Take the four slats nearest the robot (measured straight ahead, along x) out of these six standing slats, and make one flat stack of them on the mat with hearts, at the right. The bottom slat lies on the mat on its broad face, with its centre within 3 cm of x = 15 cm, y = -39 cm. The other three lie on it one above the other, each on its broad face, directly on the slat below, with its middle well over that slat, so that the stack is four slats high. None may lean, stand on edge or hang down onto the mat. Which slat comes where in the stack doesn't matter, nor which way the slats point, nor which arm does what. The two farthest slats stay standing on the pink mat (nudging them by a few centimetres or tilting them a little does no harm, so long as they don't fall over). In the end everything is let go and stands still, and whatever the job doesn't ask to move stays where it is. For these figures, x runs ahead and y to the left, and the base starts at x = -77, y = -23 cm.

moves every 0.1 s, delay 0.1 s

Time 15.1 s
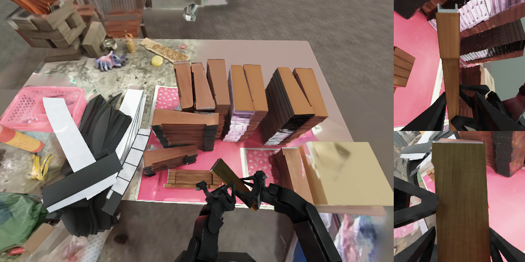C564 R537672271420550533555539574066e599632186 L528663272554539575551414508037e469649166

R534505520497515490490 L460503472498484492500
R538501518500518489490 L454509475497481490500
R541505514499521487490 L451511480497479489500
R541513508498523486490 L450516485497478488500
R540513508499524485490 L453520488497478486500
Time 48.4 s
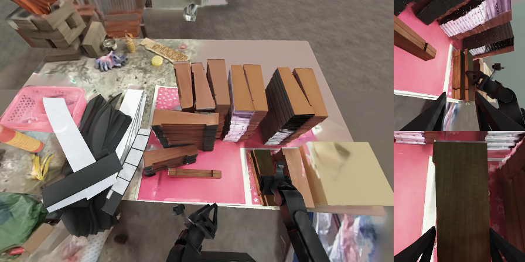C564 R576684284501582557600500499065e596636182 L511656254554539575552415507038e439643158

R498498501
hold
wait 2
R499508499
R498515499500499500490
R498519497
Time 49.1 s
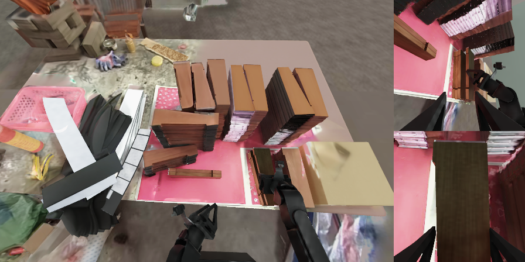C564 R575684285500581559600500499065e596636182 L511657254554539574552415507038e439643157

R500517497
R500511499
R500506500
R500502501
hold
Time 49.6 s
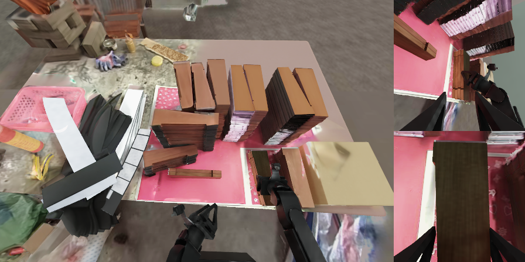C564 R575690284501582558600499500065e595636183 L511657254554539574552415507038e439643157

R500501500500500501523
R499501500500500501523
R500499500500500501523
R500498499499500501507
R500489497
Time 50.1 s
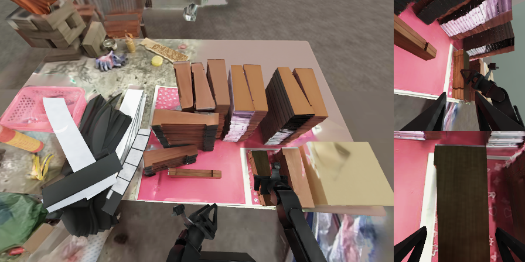C564 R575690284500581558600500500089e595636183 L511657254554539574552415507038e439643157

R501479497
R502473498
R505477496
R509478490
R512479485
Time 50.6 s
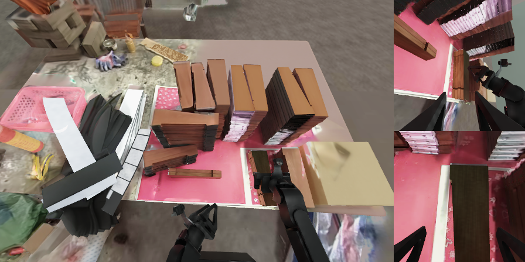C564 R571677285497581558600502501090e595636183 L511657254554539574552415507038e439643157

R512490487
R511500492
R511509492
R511511492
R511511492
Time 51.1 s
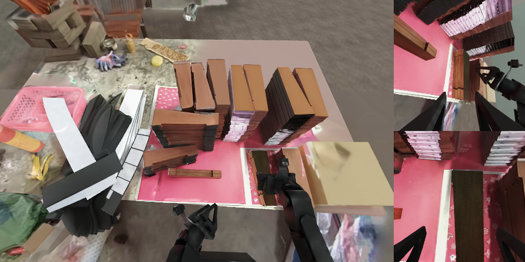C564 R571670284497580559600502501090e597637181 L511657254554539574552415507038e439643157

R512511492
R509509493
R505504497
hold
hold
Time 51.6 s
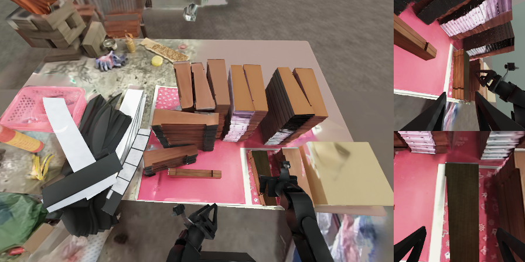C564 R574673281499582558600501500090e598638179 L511657254554539574552415507038e439643157

hold
hold
hold
hold
hold
